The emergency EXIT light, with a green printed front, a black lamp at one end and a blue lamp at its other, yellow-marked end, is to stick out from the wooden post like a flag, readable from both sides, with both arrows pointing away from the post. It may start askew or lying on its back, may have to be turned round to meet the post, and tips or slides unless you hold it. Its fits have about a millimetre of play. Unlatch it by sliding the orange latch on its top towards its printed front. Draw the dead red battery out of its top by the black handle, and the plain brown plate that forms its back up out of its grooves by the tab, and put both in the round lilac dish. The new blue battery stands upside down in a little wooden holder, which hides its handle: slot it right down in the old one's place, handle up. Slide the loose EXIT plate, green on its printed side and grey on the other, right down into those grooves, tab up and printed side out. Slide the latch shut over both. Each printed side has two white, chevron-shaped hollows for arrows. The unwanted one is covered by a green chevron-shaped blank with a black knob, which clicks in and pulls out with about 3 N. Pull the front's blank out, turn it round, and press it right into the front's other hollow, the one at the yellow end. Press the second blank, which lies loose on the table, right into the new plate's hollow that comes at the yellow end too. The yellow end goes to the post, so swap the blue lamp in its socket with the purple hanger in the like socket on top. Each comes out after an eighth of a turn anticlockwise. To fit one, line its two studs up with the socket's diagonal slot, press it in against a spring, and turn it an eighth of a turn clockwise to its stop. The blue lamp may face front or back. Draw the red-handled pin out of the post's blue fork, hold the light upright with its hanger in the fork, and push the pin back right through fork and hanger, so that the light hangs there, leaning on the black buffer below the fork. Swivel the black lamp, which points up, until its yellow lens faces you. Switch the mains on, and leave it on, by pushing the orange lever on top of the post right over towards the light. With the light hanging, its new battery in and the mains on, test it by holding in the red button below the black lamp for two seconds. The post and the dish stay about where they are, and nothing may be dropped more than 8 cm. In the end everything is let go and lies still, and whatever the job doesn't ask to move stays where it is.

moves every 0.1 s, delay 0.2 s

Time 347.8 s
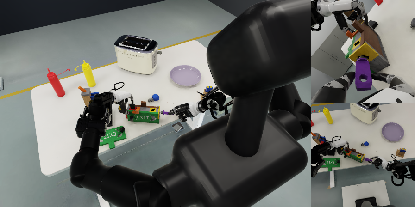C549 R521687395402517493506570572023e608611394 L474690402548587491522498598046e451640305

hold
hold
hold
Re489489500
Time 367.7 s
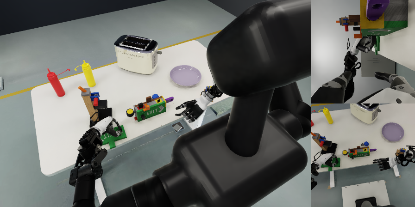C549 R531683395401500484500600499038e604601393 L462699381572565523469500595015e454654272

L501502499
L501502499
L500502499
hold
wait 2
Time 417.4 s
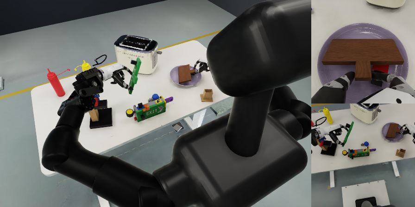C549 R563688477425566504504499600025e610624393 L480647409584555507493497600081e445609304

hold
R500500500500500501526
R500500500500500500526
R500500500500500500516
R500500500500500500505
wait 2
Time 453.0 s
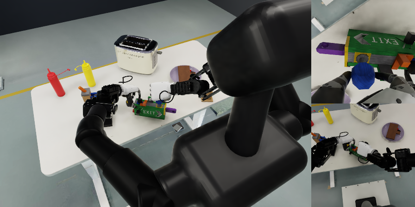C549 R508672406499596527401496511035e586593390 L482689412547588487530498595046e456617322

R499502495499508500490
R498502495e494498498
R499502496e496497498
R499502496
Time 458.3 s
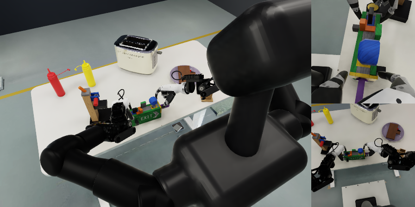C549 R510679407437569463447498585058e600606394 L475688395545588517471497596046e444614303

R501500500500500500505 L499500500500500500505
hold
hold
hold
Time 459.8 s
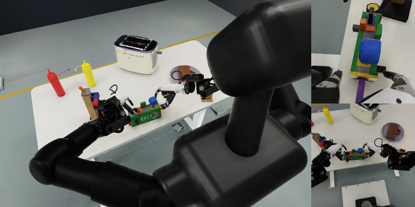C549 R510679407437569463447498585066e600606394 L483674392571568520460515590065e442609297

L520479499496490476500
L518480500495489476500
L517483499494489476500
L515483500494489476500
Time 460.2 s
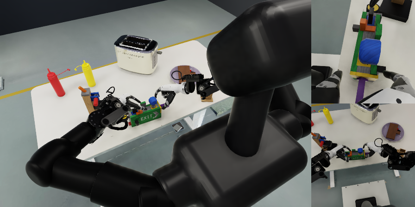C549 R510679407437569463447498585066e600606394 L491666392586543527456535583065e441608296

L514484499494489476500e500497497
L512486499493489476500e500496497
L510486500493489477500
L508487501493489476500
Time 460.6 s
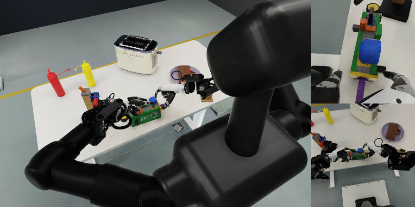C549 R510679407437569463447498585066e600606394 L499658392591513539461558571065e441609294

L507489500492489476500
L505491501492488476500
L504493501492488477500
L502496500490489477500e499505496
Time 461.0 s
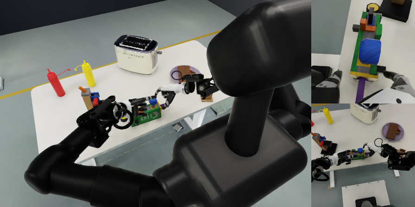C549 R510679407437569463447498585066e600606394 L502652393583486554475578558065e441611293

L501497500490489476500e499505496
L498499500490489477500
L498502500490489478500
L497503500489488477500
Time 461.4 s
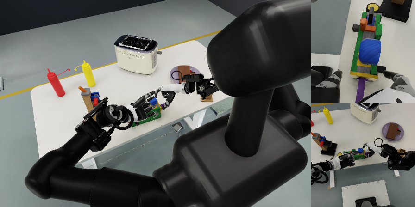C549 R510679407437569463447498585066e600606394 L502649393561467572500591542065e440615291

L497505499489489477500
L496508498489490477500
L495510498488490477500
L494512498488489477500
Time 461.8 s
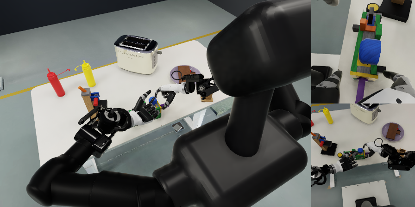C549 R510679407437569463447498585066e600606394 L500649394539463584522593531065e440620288

L494513497488489477500
L494516496488490477500
L494517496488490477500
L492520496488490477500
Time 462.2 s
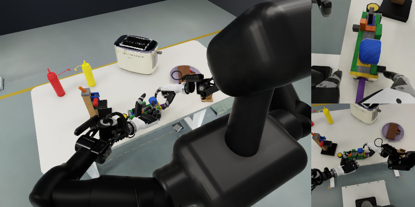C549 R510679407437569463447498585066e600606394 L497654393512470595549585521065e440625285

L492521495488490477500
L492522494488490477500
L493523494488490477500e506520489
L492526494488490476500e507521489
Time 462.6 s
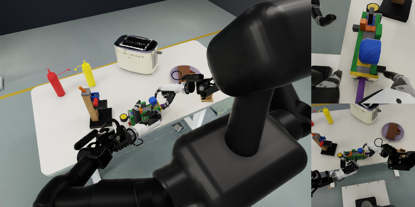C549 R510679407437569463447498585066e600606394 L492663392487489599575564517065e442632281

L492528493489489476500
L492528492489489476500
L492529491489490476500
L491530492490490477500
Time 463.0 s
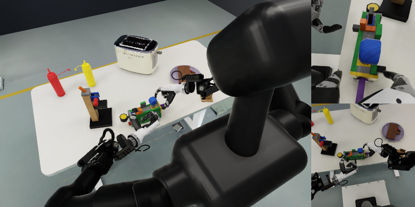C549 R510679407437569463447498585066e600606394 L488675389472513595591537521065e444639277

L492530492490490477500
L493529492492490478500
L492528492493490480500
L496517495495495489500
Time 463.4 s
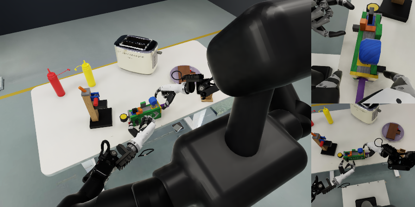C549 R510679407437569463447498585066e600606394 L483687386467536587594509532065e447645274

L500505498499499497500
Le503504497
hold
hold
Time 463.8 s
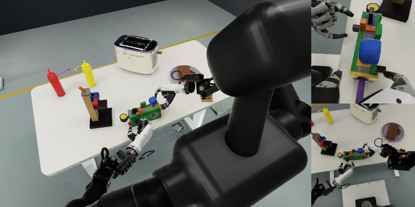C549 R510679407437569463447498585066e600606394 L482692384466542584593501537065e449648272

hold
hold
hold
hold
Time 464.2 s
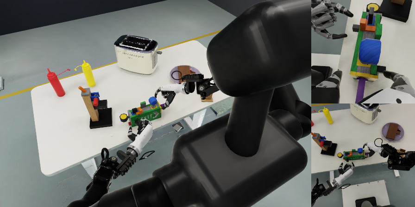C549 R510679407437569463447498585066e600606394 L482692384466542584593501537065e449648272

hold
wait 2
R494506499 L500500500500500500465
R489511497 L500500500500500500465
R489512496 L500500500499500500487
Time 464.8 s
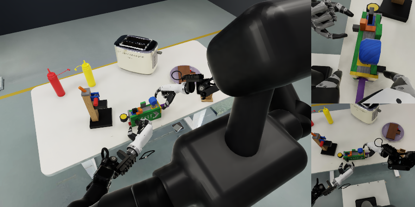C549 R510680407438569463447498585066e599607394 L482691384466542584593501537058e450649272

R491510496
R495505498 L498503507e505508502
R498502500 L495507514500499500500e508513508
L494508514
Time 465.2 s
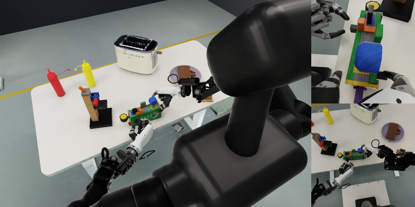C549 R506684405438569463447498585066e595609394 L482692385467542584593501536034e450649273

L495505511
L497501507
L500499503
hold
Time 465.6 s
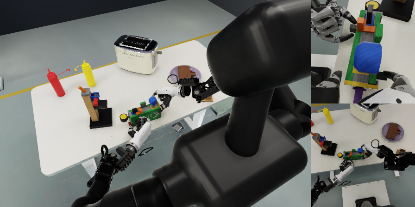C549 R506684406438569463447498585066e595610394 L480695389466543584593501537034e452652275

hold
R500500500499500500460 L500499501500500500467
R500500500499500500460 L500499501500500500467
R500499500500500500460 L500500501500500500492
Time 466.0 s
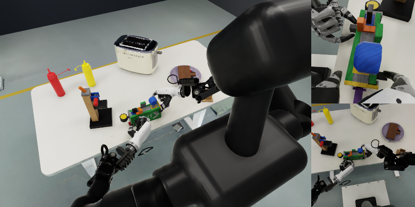C549 R506684406438569463447498585058e595610394 L480694390466543584593501537024e452652276

R500499500500500500460 L500500500500500500492
R500499500500500500460 L500500500500500500492
R500499500500500500460
hold
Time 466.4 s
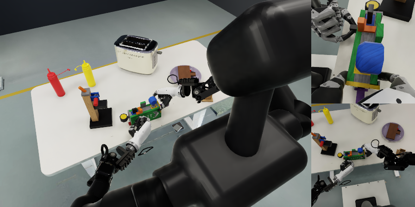C549 R506684406438569462447499585046e595610394 L480694390466543584593501537014e452652276

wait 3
L501500496
L503500493
L506500487
L508500483
L509485488502502505492
L509470495504503511492
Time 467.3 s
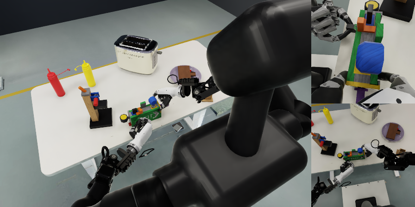C549 R506684406438569462447499585046e595610394 L482694386466542584593501538014e451651273

L510455501506504516492e492485492
L511448503507506519492e490483496
L511441505509507522492
L511439507510507526492
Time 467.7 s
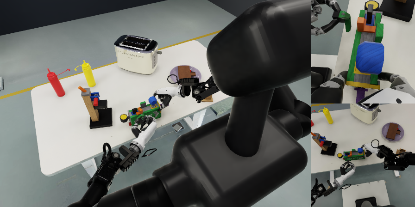C549 R506684406438569462447499585046e595610394 L485680385463531587593516533014e448646270

L510443510510508527492
L509447511509509526492
L508454512509510527492
L507458513509510527492
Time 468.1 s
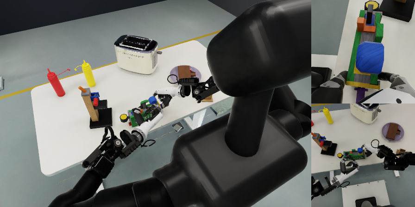C549 R506684406438569462447499585046e595610394 L490655389467505594583549526014e443636275

L505466515509509526492
L504470516509510527492
L503477516507510526492
L503480516507511526492e498471522
